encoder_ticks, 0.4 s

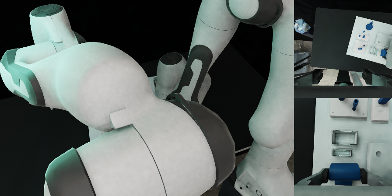R joints 10 15 10 -157 -16 173 4, 348 -91 60, 1 1 -100, 98 -22 1, 57. L joints 1 -39 -1 -158 0 120 45, 332 249 330, 2 1 -100, 0 -100 -1, 78. Camera -301 328 961, 61 -32 -72, -46 -89 0
2167,2219,2160,256,1865,4012,2089,57,2055,1602,2037,252,2048,3410,2560,78

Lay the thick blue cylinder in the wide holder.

2223,2224,2202,344,1893,3920,2167,16,2055,1602,2037,252,2048,3410,2560,78
